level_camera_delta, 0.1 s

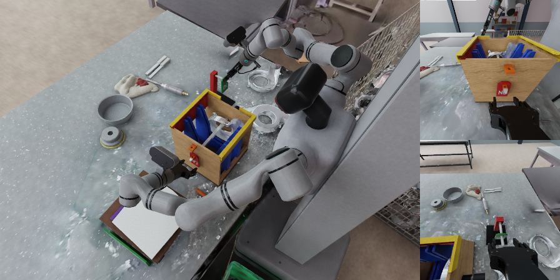R 88 860 910, -36 88 30, 64 0 77, 58. L -84 968 525, 45 65 61, 81 0 -59, 57. Camera 1090, 0 83 56, 100 0 0

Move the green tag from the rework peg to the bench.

R500500500500500500499 L502502501500500500501
